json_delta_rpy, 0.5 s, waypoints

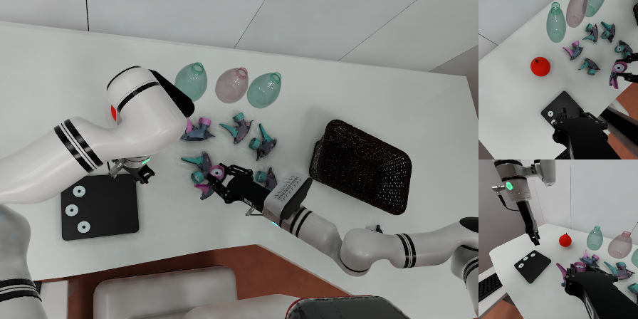R 318 -21 136, 59 57 -57, 64 -76 -9, 31. L 323 168 158, 0 0 -100, -64 -77 0, 32. Camera 158 207 861, 24 -35 -91, -10 -94 34

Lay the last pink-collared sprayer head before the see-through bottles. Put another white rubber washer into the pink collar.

{"right": {"position": {"x": -14.6, "y": 10.8, "z": -24.5}, "rotation": {"roll": -15.6, "pitch": 22.9, "yaw": -3.9}, "grip": 0.00}, "left": {"position": {"x": -18.6, "y": 98.3, "z": -92.2}, "rotation": {"roll": 0.1, "pitch": 0.2, "yaw": 4.8}}}
